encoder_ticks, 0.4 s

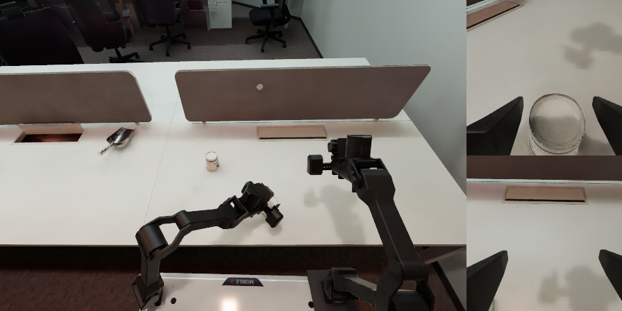R joints -1 71 74 -43 -1 -1, 358 -309 285, 76 0 -64, 1 -100 1, 86. L joints -55 111 65 15 0 0, 307 -128 99, 50 -69 -52, -81 -58 0, 64. Camera -97 8 890, 62 2 -78, -1 -100 -3
2041,2856,2891,1554,2039,2038,86,1424,3317,2782,2224,2043,2046,64

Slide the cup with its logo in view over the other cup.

2041,2856,2891,1554,2039,2038,86,1423,3377,2741,2324,2042,2041,64
